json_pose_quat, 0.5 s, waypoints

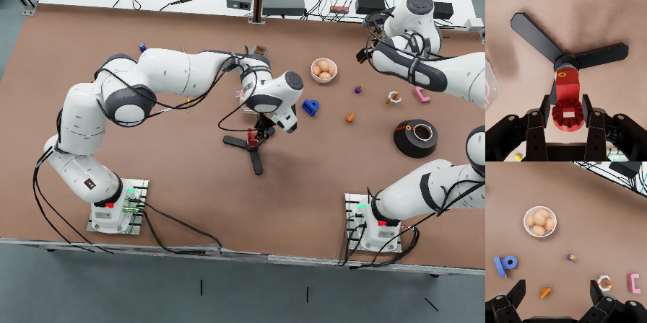R 522 -439 309, 30 -4 -95, 33 -93 14, 88. L 262 -26 145, -4 26 -96, -100 -5 2, 44. Camera -302 10 1276, 36 1 -93, 6 -100 1
{"right": {"position": [0.522, -0.439, 0.309], "rotation": [0.046, 0.973, 0.177, 0.144], "gripper": 0.088}, "left": {"position": [0.262, -0.026, 0.145], "rotation": [0.083, -0.717, 0.684, 0.104], "gripper": 0.044}}

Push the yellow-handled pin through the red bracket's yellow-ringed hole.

{"right": {"rotation": [0.046, 0.972, 0.178, 0.144]}, "left": {"position": [0.291, -0.004, 0.225], "rotation": [0.050, -0.602, 0.792, 0.094], "gripper": 0.038}}
